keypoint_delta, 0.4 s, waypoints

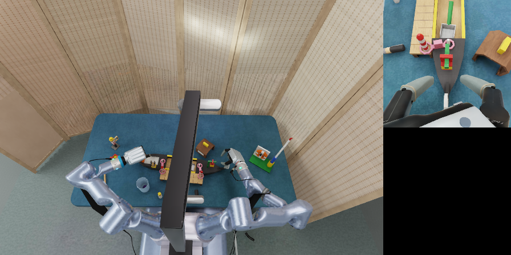R 201 1154 538, -65 75 5, 10 3 99, 36, tips 3 70 132, 5 129 139, -7 87 84, -25 86 81, -44 91 80. L -265 1172 553, 24 90 36, 89 -35 29, 29, tips -1 68 136, 1 120 143, 11 83 87, 29 83 82, 48 89 80. Camera 1333, 1 83 55, 100 -2 0

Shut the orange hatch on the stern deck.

R500500500499500496500500505t500500500i500499500 L455484545531496467541506432t500501500
